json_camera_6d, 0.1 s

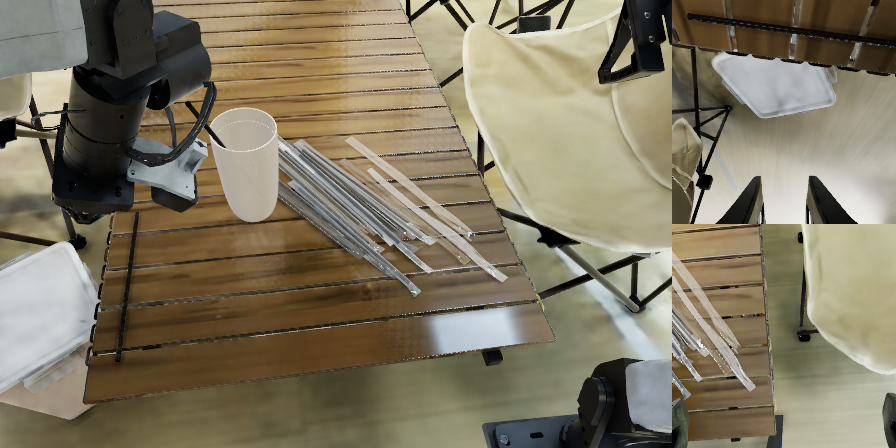R 305 -146 446, -10 18 98, 99 -4 11, 98. L -269 -20 511, -49 50 72, 20 86 -46, 23. Camera 551, 5 -60 -80
{"right": {"position": [0.305, -0.146, 0.446], "rotation": [-0.060, -0.983, 0.172, 0.993, -0.041, 0.113], "gripper": 0.098}, "left": {"position": [-0.269, -0.020, 0.511], "rotation": [0.849, 0.082, 0.522, 0.201, 0.863, -0.464], "gripper": 0.023}}

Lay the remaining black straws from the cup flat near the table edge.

{"right": {"position": [0.305, -0.146, 0.446], "rotation": [-0.060, -0.983, 0.172, 0.993, -0.041, 0.114], "gripper": 0.098}, "left": {"position": [-0.224, -0.051, 0.500], "rotation": [0.815, 0.439, 0.378, -0.298, 0.877, -0.377], "gripper": 0.024}}
